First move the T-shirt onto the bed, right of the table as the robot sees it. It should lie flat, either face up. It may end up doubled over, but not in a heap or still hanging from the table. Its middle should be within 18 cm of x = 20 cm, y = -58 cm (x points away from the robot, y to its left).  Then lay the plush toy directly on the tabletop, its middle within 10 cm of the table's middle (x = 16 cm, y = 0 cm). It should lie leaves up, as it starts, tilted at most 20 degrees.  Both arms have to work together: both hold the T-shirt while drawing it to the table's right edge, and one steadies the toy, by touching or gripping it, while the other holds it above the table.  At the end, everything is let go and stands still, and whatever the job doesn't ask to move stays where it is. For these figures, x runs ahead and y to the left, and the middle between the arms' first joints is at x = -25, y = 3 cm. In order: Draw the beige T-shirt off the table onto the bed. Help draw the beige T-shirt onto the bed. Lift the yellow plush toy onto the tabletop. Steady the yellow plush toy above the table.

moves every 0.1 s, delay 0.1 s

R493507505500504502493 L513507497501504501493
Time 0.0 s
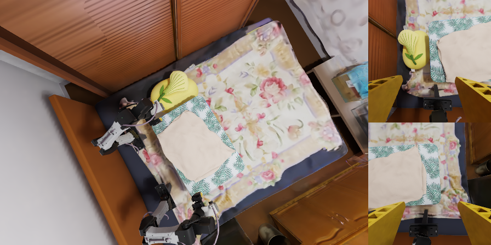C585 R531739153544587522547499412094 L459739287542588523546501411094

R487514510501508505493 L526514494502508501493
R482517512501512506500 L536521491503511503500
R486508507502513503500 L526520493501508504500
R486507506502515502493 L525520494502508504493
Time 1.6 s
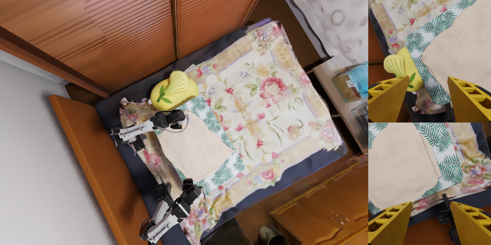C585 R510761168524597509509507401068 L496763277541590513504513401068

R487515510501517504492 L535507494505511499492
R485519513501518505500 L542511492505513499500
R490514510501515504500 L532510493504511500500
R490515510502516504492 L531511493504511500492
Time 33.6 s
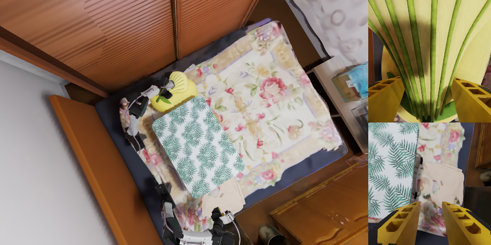C585 R563781120536589529561501421037 L463837344522597512563495423075

L500450530508500498490
L501441532510500496490
L502430532512501494490
L506433530512501493490
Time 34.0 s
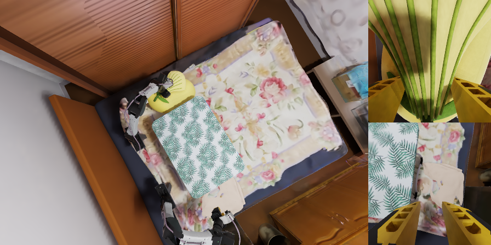C585 R563781120536589529561501421037 L458834344517598507564494423075

L511436531514501492490
L516436532515502491490
L519437530515502491490
L514425528515501490490
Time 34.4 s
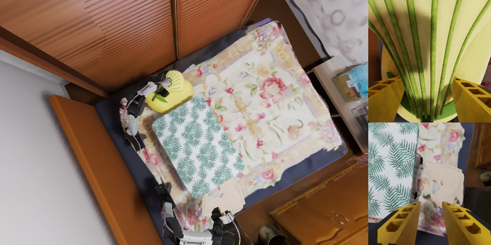C585 R563781120536589529561501421037 L456832345516599506564494424075

L513426527514501490490
L514429528515501490490
L517436530516501490490
L513427527515501490490
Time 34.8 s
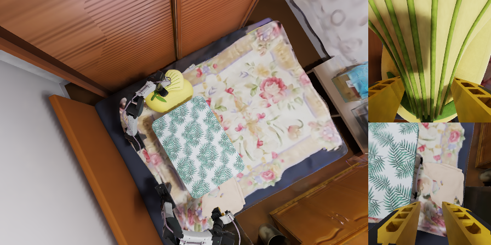C585 R563781120536589529561501421037 L454828345516599506564494424075

L513429526514502490490
L514431527515501490490
L517436530516501489490
L515432527515501490490
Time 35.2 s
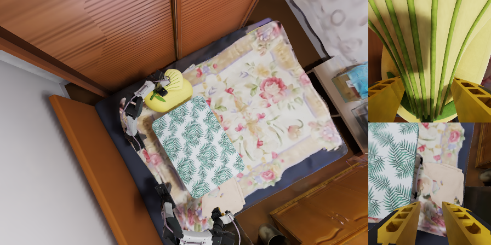C585 R563781120536589529561501421037 L453825345515599506564494423075

L515433525514501490490
L515434526514501490490
L511423525515501489490
L511426524515502489490
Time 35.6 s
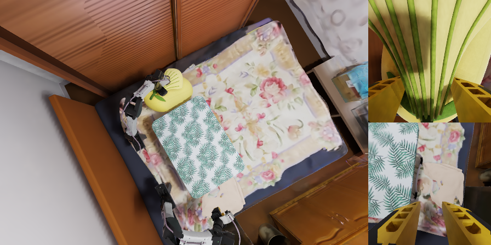C585 R563781120536589529561501421037 L453822346515599506564494424074

L512429523515502489490
L511422523516502489490
L513428520514502489490
L514432520514502489490
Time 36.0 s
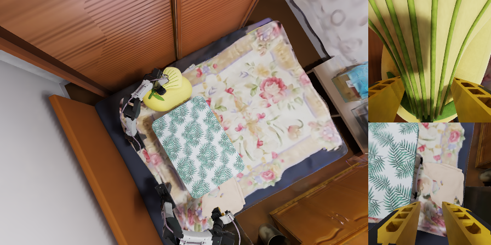C585 R563781120536589529561501421037 L451817346516599506564495424074

L511424521515501488490
L512427519515501489490
L513430520515501489490
L510422519516502489490
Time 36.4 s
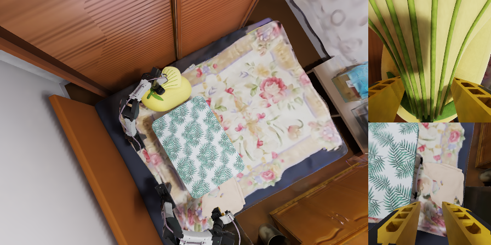C585 R563781120536589529561501421037 L450813345516598507565495424074

L510427517514502489490
L511432517514502489490
L509424517515502489490
L511428516515502489490
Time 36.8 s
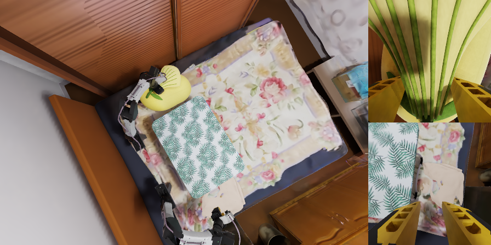C585 R563781120536589529561501421037 L448808345516598507564495424074

L512431516515502489490
L509423516516502488490
L510428514515501489490
L505418511515501489490
